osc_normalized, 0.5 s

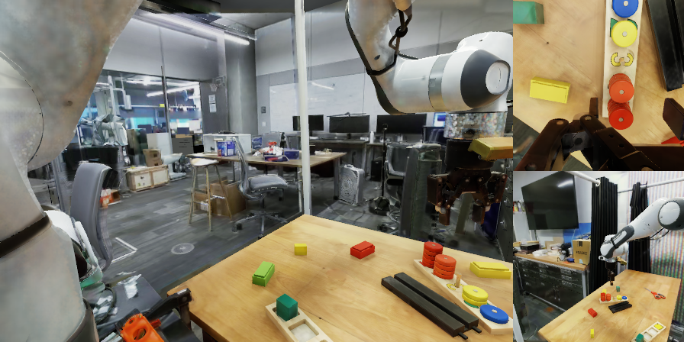R 677 -191 151, 2 -1 -100, -77 64 -2, 62. Camera 43 -293 366, 64 74 -20, 76 -65 -3

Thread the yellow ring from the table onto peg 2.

[0.004, 0.001, 0.005, -0.001, 0.001, -0.003, -0.47]
